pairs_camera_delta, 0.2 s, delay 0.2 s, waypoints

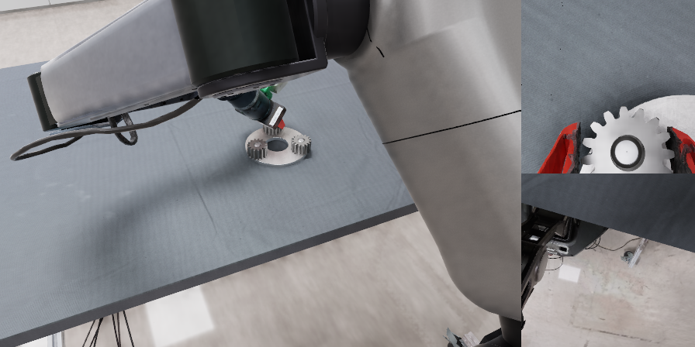R 361 -150 770, 13 91 39, 77 -34 54, 98. L 28 -115 965, 43 24 87, 76 43 -49, 42. Camera 579, 0 -75 -66

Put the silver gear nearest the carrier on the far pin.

L: position x=+0 y=+2 z=+1 rotation rx=+0.0 ry=-0.3 rz=+0.1 grip=+13
